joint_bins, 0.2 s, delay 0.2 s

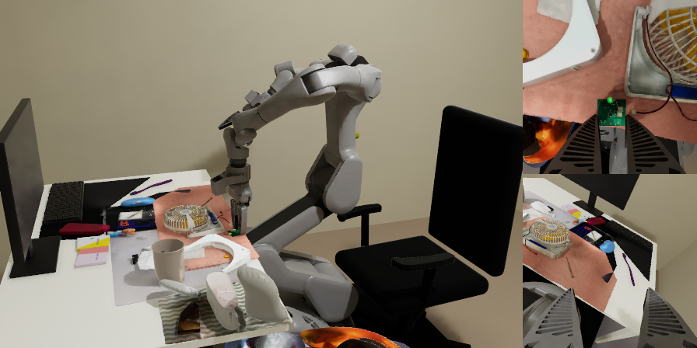R joints -138 -61 66 -168 113 -63 -55, 369 -263 227, 78 2 -63, 31 -88 36, 118. L joints -24 38 137 -95 -171 30 48, 472 182 18, -1 -1 -100, 12 -99 0, 44. Camera 962 1748 820, -32 -88 -34, -94 34 0

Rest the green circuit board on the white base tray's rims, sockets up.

128 128 128 128 128 128 128 252 125 130 128 126 127 130 130 83
